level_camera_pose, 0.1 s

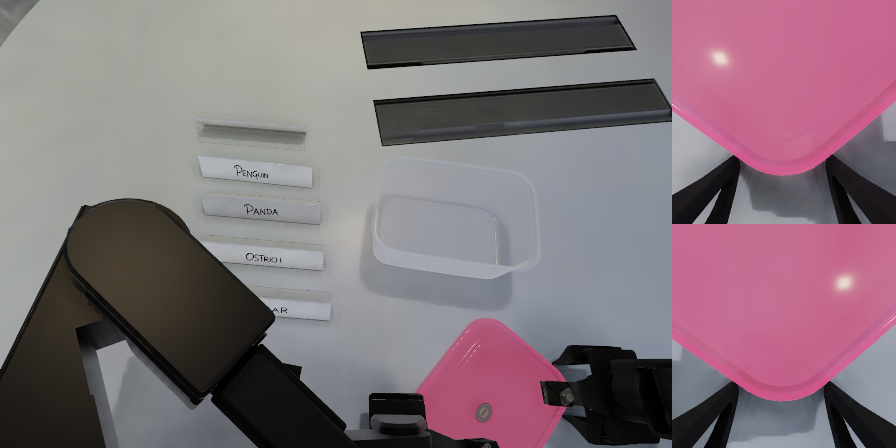R 339 549 -25, -15 99 1, 2 -1 100, 66. L 93 549 -84, 16 99 -1, 0 -1 -100, 66. Camera 562, 2 92 39, 100 -2 0
R585637244485599501502499600066 L523637229516599499500499400066

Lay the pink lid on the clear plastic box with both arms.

R583635243482598500501500600065 L525636229519598500500500400066
